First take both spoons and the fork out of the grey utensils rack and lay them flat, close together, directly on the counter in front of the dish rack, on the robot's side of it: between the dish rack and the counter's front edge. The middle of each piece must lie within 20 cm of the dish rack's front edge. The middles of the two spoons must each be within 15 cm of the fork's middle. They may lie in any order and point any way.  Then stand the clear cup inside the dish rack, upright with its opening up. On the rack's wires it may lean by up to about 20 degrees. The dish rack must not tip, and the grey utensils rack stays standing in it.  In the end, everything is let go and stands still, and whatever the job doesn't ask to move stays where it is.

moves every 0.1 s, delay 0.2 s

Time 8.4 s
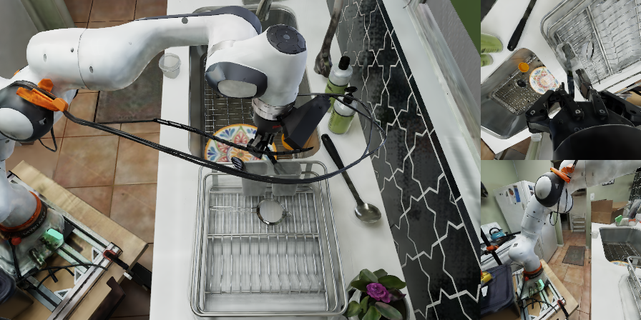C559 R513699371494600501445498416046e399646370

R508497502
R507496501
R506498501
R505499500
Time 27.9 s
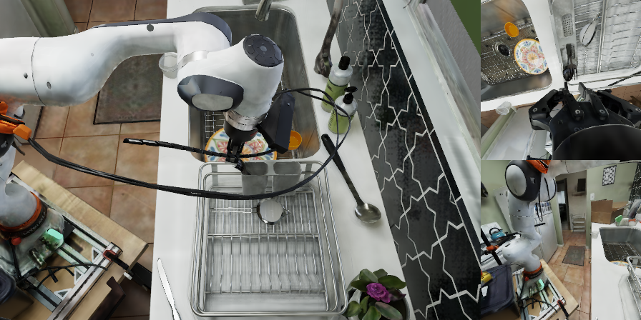C559 R493695364484599503483500401033e386633354

R509511495499498498500
R510511496
R509511496498499498500
R509510496498499498500
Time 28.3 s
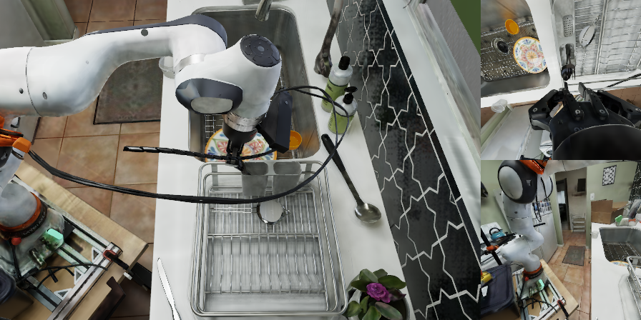C559 R493695363484599503487501401033e385633349

R507509496
R505506497
R503502498
hold
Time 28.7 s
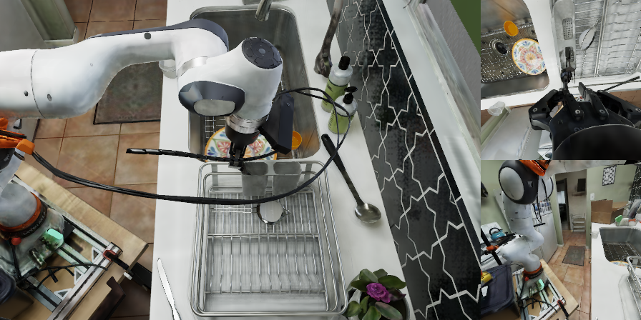C559 R495697363486599501488500401033e386633349

hold
R500498500
hold
hold
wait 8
